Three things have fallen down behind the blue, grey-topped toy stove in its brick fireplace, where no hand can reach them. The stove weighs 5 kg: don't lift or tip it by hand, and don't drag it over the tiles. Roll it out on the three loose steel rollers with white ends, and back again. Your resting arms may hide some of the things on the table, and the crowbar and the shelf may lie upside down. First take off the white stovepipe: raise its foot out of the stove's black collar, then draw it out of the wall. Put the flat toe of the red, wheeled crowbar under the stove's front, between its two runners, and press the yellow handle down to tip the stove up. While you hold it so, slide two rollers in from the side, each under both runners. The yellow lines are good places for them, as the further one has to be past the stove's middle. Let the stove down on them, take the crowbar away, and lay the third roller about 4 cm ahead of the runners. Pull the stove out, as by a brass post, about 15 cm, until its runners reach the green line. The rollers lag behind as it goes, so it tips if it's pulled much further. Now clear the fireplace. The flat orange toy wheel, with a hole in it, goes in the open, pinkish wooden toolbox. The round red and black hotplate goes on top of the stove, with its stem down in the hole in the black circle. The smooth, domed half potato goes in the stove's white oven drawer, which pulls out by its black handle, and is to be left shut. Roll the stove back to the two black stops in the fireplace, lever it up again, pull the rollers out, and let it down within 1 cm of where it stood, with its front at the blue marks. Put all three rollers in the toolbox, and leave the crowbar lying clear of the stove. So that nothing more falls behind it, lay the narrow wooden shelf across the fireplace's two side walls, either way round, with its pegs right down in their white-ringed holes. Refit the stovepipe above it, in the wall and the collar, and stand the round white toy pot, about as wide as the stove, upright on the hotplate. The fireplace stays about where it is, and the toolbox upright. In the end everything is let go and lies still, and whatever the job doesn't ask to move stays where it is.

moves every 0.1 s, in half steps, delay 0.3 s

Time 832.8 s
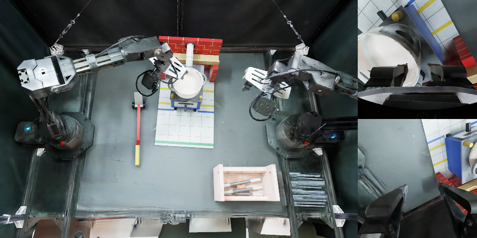C571 R567682336478597509410476536051 L504699365528596510575485435033

L499496502
L500496500
hold
L502494501
L500496500
L500474500501500496500
L498454499502500494500
L490438499
L488426498
L479420494498490499500
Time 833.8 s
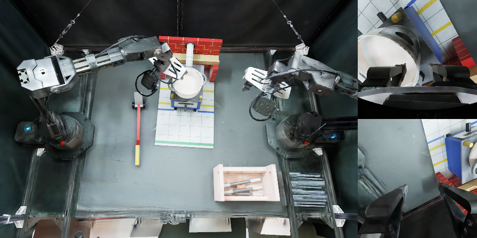C571 R567682336478597509410476536051 L503698364527596509575485435036

L469416493493480502500
L446428491485458507500
L428438493479442512500
L417462494477432517500
L415478495478430520500
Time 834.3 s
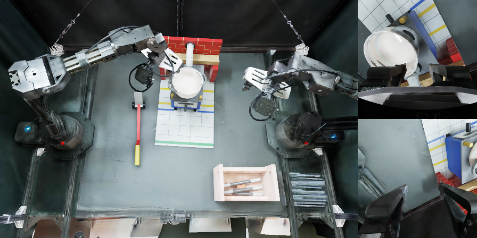C571 R567682336478597509410476536051 L497683363524597508582484446036

L415488495480430520500
L415494495482430521500
L417502494485430524500
L415504493487430525500
L426506493491438526500
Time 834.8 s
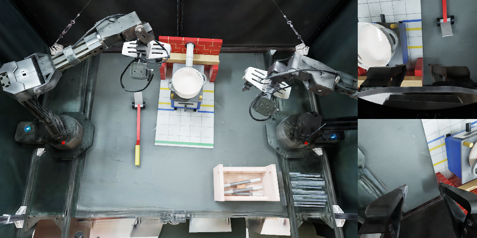C571 R567682336478597509410476536051 L479678362507600501600493500036

L434504495494444523500
L453508496494454521500
L467508497495460519500
L481508500498476512500
L493510502499490508500
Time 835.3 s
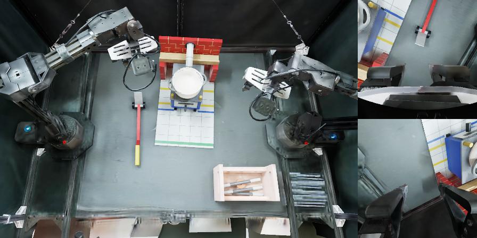C571 R567682336478597509410476536051 L465679361492600494590509543036

L499506502
L500508500
L503508499
L503508499
L502506501
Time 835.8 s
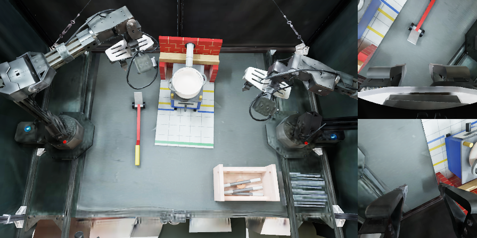C571 R567682336478597509410476536051 L461679361487599492583515554036

L504506499
L504508499
L504506499
L502508501
L502508501
L504506501
L503506499
L502506501
L502506501
L503506499
L503506499
L502506501
L504504499
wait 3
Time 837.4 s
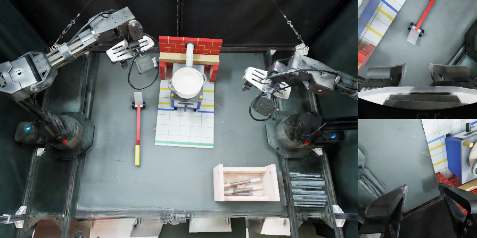C571 R567682336478597509410476536051 L461680361486599491582517555036

done
